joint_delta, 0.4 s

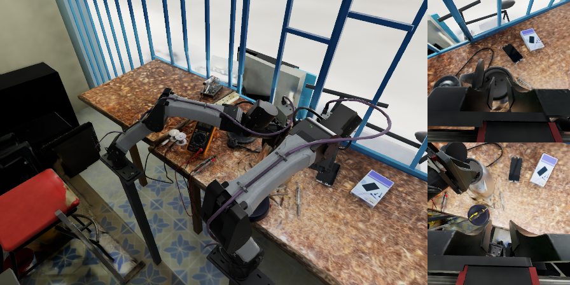R joints -13 70 84 -65 -19 -21, 278 -339 286, 65 19 -73, 26 -97 -1, 43. L joints -58 137 129 -18 -29 -13, 408 -194 201, 83 -41 -38, -44 -90 0, 29. Camera -278 -458 853, 54 48 -70, 67 -75 0

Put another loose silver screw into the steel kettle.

R501500504502500502501 L478415474430482483501
